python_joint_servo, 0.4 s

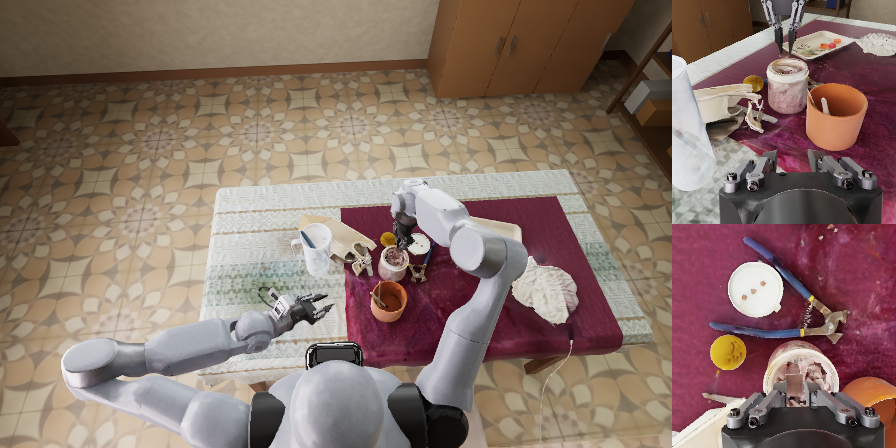R joints -108 -71 47 80 -119 -1 55, 545 -250 138, 0 0 -100, -97 -26 0, 20. L joints -33 -21 83 -140 -85 20 -21, 368 1 148, 47 -67 -57, -82 -57 0, 35. Camera -97 5 1281, 55 -3 -83, -7 -100 0
right.servo_j([-1.883, -1.243, 0.820, 1.397, -2.081, -0.017, 0.962])
right.gripper.move(0.020)
left.servo_j([-0.570, -0.373, 1.457, -2.442, -1.488, 0.347, -0.360])
left.gripper.move(0.035)

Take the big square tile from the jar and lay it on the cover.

right.servo_j([-1.796, -1.153, 0.751, 1.529, -2.050, 0.098, 0.909])
right.gripper.move(0.000)
left.gripper.move(0.036)
